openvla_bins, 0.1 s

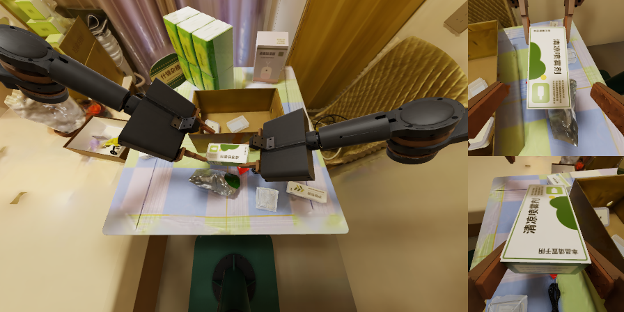R 30 -3 342, -76 17 63, 14 -90 41, 51. L -69 -30 324, 74 39 55, -18 90 -40, 72. Base. Head 0 66. Camera 494, 0 -41 -91

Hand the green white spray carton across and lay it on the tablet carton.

128 128 128 128 128 128 157 129 128 127 128 129 128 255 128 128 128 128 128
